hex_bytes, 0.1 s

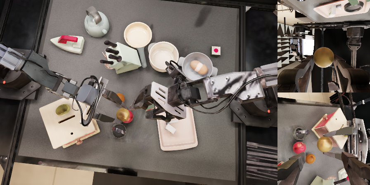R 13 624 87, -72 68 -13, -69 -67 29, 63. L -45 669 86, 89 25 -37, 38 3 93, 38. Camera 856, 1 97 22, 100 -1 0

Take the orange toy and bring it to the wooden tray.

8017FA7FE8017FC80801C8097F97FC80780A7F9FFF
